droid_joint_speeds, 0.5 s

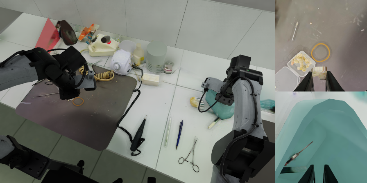R joints 1 148 142 -69 10 -79, 554 -354 61, 25 -17 -95, 95 -15 28, 13. L joints -21 94 75 -64 -7 34, 307 244 119, 15 7 -99, -80 -58 -17, 17. Camera 101 -119 720, 45 18 -88, 38 -93 0

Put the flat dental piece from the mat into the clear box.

[0.07, -0.31, -0.14, 0.03, -0.08, 0.08, 0.75, 0.31, 0.04, -0.10, 0.22, -0.06, 0.31, 0.86]
